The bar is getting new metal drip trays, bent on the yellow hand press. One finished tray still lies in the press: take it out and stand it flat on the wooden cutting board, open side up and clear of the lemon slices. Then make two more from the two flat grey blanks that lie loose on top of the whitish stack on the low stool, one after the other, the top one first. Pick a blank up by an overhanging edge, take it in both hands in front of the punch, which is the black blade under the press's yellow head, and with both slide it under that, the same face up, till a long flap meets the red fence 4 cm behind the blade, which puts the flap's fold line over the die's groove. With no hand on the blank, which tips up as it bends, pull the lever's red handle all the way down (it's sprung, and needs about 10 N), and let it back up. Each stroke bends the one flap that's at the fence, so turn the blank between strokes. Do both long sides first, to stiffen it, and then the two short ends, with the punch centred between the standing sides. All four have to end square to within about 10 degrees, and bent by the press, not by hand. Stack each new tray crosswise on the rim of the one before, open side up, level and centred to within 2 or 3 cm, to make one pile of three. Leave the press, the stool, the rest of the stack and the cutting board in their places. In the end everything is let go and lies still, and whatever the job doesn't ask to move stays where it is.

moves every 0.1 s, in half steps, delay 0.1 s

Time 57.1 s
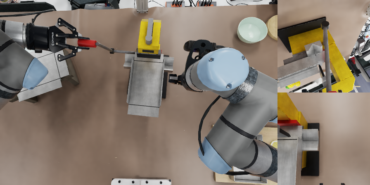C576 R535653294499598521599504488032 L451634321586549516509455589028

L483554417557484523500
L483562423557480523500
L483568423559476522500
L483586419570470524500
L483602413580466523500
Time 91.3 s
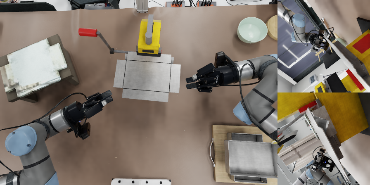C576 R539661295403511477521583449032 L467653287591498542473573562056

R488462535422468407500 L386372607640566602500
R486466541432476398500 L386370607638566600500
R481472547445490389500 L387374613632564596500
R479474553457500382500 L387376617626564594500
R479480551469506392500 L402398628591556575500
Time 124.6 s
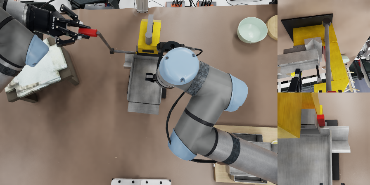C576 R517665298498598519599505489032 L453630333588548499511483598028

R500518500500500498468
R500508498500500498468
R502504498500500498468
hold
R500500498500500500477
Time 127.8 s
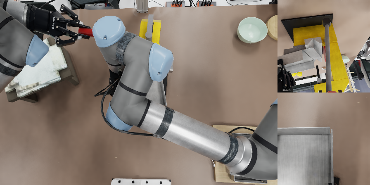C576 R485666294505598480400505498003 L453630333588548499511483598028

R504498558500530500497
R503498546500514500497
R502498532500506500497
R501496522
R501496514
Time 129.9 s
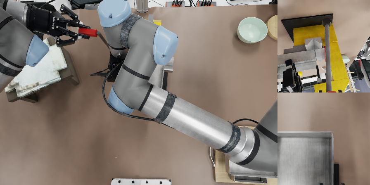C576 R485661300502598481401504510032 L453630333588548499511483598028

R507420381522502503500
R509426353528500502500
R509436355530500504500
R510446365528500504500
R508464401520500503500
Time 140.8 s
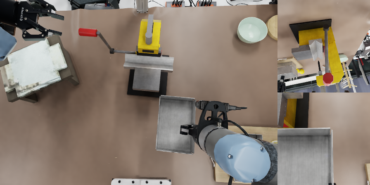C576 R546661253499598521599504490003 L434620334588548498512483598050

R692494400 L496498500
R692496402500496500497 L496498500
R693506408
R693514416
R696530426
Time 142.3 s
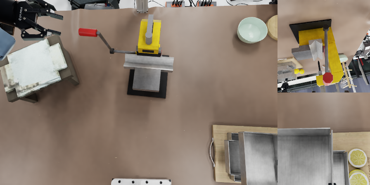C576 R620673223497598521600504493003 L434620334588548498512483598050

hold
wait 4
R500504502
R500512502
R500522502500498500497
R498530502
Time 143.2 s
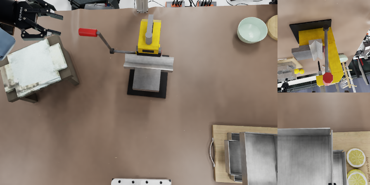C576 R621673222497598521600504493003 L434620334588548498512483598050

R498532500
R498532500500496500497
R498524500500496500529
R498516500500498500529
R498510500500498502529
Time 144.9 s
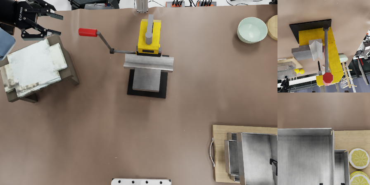C576 R621678223497598521600504495032 L434620334588548498512483598050

R504420504
R510388507500500500528
R515366511500500500528
R519364513500500500528
R521368513500500500528
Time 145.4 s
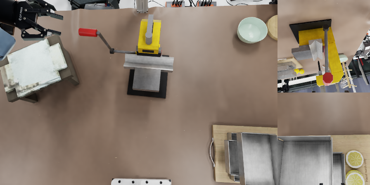C576 R621666223497598521600504495036 L434620334588548498512483598050

R517402509500500500519
R512436505
R508464504
R506482502
R504492502
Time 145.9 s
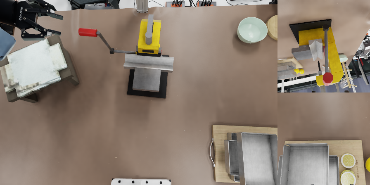C576 R623652225497598521600505495060 L434620334588548498512483598050

R504496500
hold
hold
hold
hold
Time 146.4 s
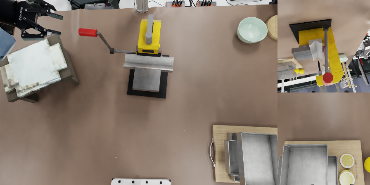C576 R624651225497598521600504495060 L434620334588548498512483598050

hold
hold
hold
hold
hold
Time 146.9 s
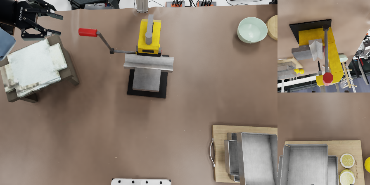C576 R624651225497598521600504495060 L434620334588548498512483598050

hold
hold
hold
hold
hold
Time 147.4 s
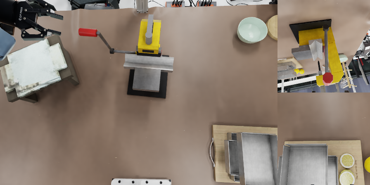C576 R624651225497598521600504495060 L434620334588548498512483598050

done
